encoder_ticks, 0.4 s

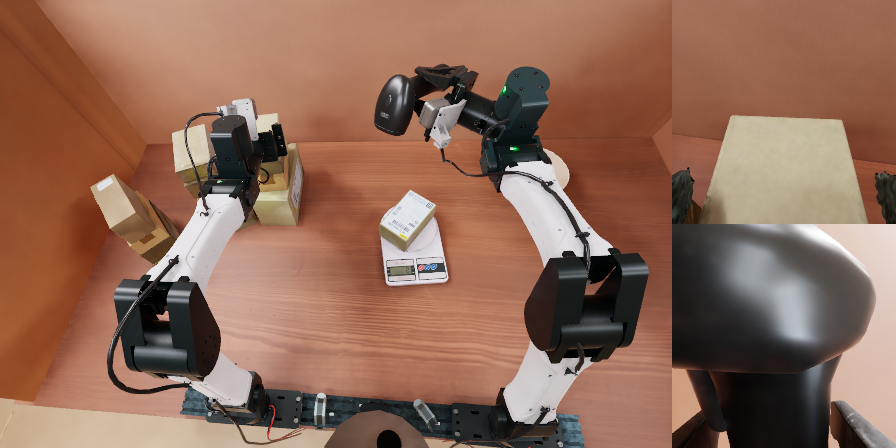R joints 6 112 97 22 -51 -69, 532 -66 393, 54 84 7, 19 -20 96, 55. L joints -1 98 77 2 -8 -3, 535 273 287, 94 13 -32, 14 -99 0, 91. Camera -3 3 822, 49 12 -86, 7 -99 -9
2118,3324,3149,2296,1462,1267,55,2039,3162,2925,2073,1958,2017,91

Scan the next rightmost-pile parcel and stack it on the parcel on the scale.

2118,3324,3149,2296,1462,1267,15,2039,3165,2895,2092,1959,2016,92
